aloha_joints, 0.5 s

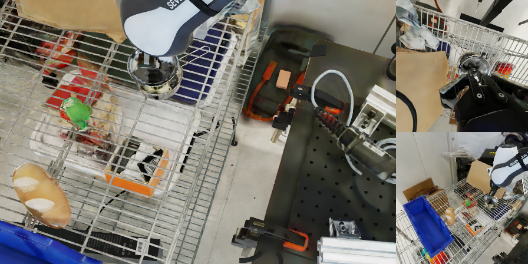R joints -7 37 0 -109 0 146 -27, 624 -73 89, 0 1 -100, -34 94 1, 18. Camera 360 366 842, 16 -40 -90, -93 -37 0
[-0.120, 0.643, -0.001, -1.901, 0.002, 2.556, -0.478, 0.20]

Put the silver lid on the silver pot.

[-0.108, 0.646, -0.010, -1.898, 0.002, 2.555, -0.474, 0.00]
